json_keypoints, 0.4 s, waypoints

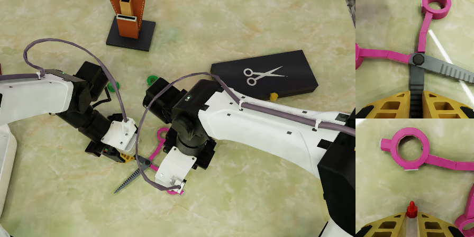R 217 -43 39, -3 3 -100, 48 88 2, 9. L 235 81 15, -31 -63 -71, -90 44 0, 12. Camera 2 3 707, 42 -4 -91, -2 -100 4
{"right": {"points": [219.9, -47.7, 158.7, 209.8, -56.0, 38.6, 223.6, -30.9, 39.1]}, "left": {"points": [272.2, 157.2, 99.8, 220.7, 88.3, 14.7, 249.3, 74.3, 14.7]}}

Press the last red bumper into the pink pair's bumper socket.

{"right": {"points": [213.2, -45.2, 160.4, 198.2, -50.0, 41.1, 207.1, -32.1, 40.9]}, "left": {"points": [274.1, 157.2, 99.8, 226.5, 86.4, 14.8, 244.4, 77.5, 14.6]}}
